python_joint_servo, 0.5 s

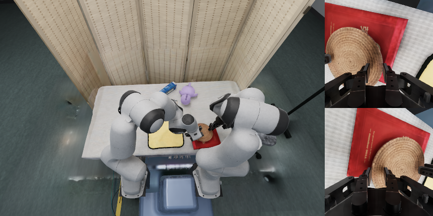R joints -12 3 -9 -156 26 142 69, 315 -333 53, -15 34 -93, -34 87 37, 26. L joints -29 21 -20 -143 44 180 22, 272 -195 54, 12 -30 -95, -35 88 -32, 26. Camera -172 40 1135, 53 1 -85, 0 -100 -1
right.servo_j([-0.209, 0.061, -0.156, -2.728, 0.453, 2.470, 1.210])
right.gripper.move(0.026)
left.servo_j([-0.507, 0.366, -0.348, -2.493, 0.775, 3.141, 0.381])
left.gripper.move(0.026)

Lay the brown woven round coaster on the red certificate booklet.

right.servo_j([-0.253, 0.005, -0.200, -2.867, 0.542, 2.585, 1.194])
left.servo_j([-0.596, 0.422, -0.297, -2.470, 0.862, 3.204, 0.431])
